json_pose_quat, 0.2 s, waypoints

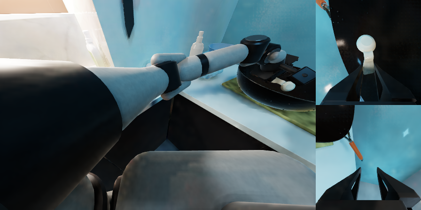R 215 -536 236, 49 -86 -13, 19 -4 98, 41. L 421 -427 99, 14 -70 -70, -17 68 -71, 27. Base. Camera 63 61 311, 70 -1 -72, -1 -100 0
{"right": {"position": [0.215, -0.536, 0.236], "rotation": [0.649, 0.710, 0.245, 0.121], "gripper": 0.041}, "left": {"position": [0.421, -0.427, 0.099], "rotation": [0.033, -0.109, 0.917, -0.383], "gripper": 0.027}, "base": [0.000, 0.000, 0.000]}

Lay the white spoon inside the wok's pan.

{"right": {"position": [0.215, -0.537, 0.236], "rotation": [0.648, 0.711, 0.245, 0.121], "gripper": 0.042}, "left": {"position": [0.421, -0.433, 0.085], "rotation": [0.034, -0.111, 0.918, -0.379], "gripper": 0.012}, "base": [0.000, 0.000, 0.001]}
